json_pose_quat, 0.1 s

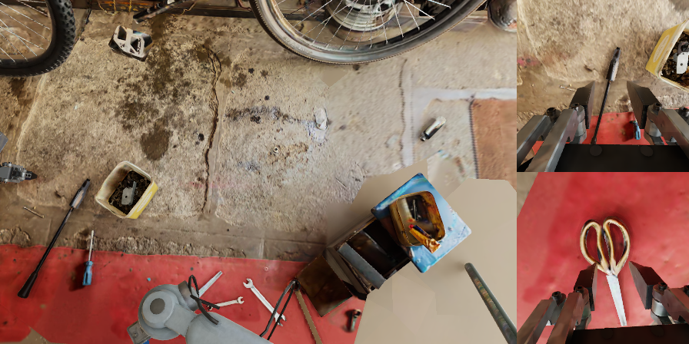R 210 2 45, -5 5 -100, 81 59 -1, 37. L 494 366 224, 14 -6 -99, -11 -99 5, 36. Camera 322 -163 1028, 25 -1 -97, 4 -100 2
{"right": {"position": [0.210, 0.002, 0.045], "rotation": [0.033, -0.454, -0.891, -0.009], "gripper": 0.037}, "left": {"position": [0.494, 0.366, 0.224], "rotation": [0.029, 0.996, -0.052, 0.073], "gripper": 0.036}}

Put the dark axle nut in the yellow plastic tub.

{"right": {"position": [0.236, -0.009, 0.052], "rotation": [0.042, -0.497, -0.866, -0.025], "gripper": 0.036}}
